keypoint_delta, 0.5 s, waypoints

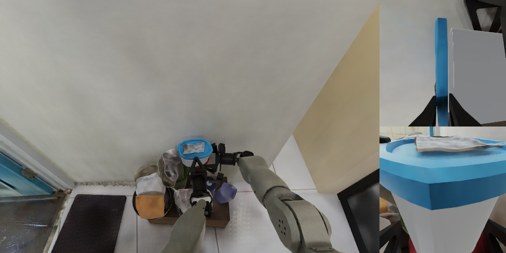R 59 811 459, -99 7 10, 10 0 100, 89. L 26 739 406, -7 -1 100, -1 100 1, 14. Base. Camera 1318, 0 78 63, 100 1 0

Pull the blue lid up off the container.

R500498500499500496501500504 L501504500498522500498478500 B500500499
